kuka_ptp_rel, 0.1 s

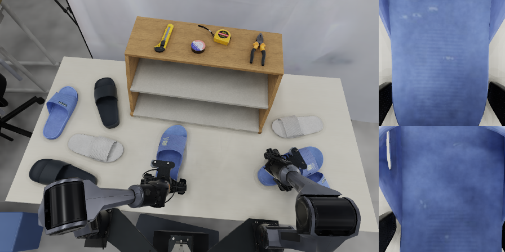R joints -3 94 -29 -52 31 116, 241 -366 32, 19 -41 -89, -92 -39 -2, 99. L joints -72 97 -36 36 31 -97, 161 74 19, 34 -2 -94, -5 -100 0, 99. Camera 2 -4 893, 42 1 -91, 8 -100 3

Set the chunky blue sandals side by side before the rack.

R: PTP_REL {A1 -0.18, A2 0.00, A3 0.21, A4 -0.34, A5 -0.30, A6 0.08}
R: GRIP(59.5)
L: PTP_REL {A1 0.15, A2 -0.02, A3 0.08, A4 -0.16, A5 0.02, A6 0.52}
L: GRIP(59.9)
